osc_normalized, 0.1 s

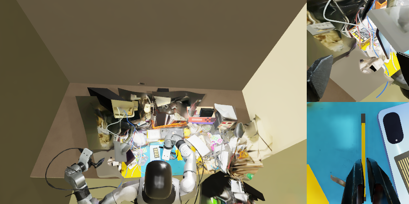R 233 -46 26, -41 6 -91, 17 99 -1, 5. L 157 355 258, 70 -40 -59, -45 -89 6, 82. Camera -93 21 1229, 55 3 -84, 6 -100 0

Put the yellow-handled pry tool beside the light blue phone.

[0.008, 0.006, -0.016, 0.003, -0.008, -0.022, 1.00, 0.000, 0.000, 0.000, 0.000, 0.000, 0.000, -1.00]
